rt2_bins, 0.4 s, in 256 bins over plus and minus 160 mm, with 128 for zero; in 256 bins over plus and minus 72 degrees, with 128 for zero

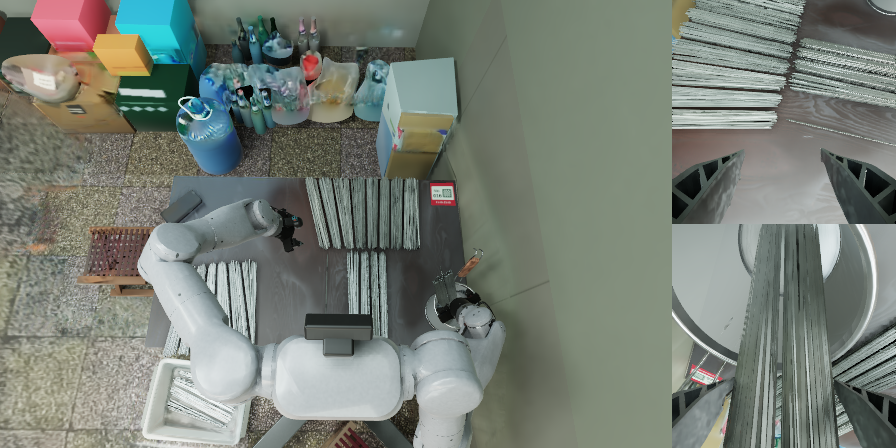R 238 -370 208, 49 14 -86, -50 85 -15, 71. L 430 128 263, 11 -45 -89, -97 -24 0, 56. Camera -12 11 1540, 36 0 -93, 1 -100 1

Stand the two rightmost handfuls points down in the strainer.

0 127 127 122 129 129 124 0 128 128 128 128 128 128 82
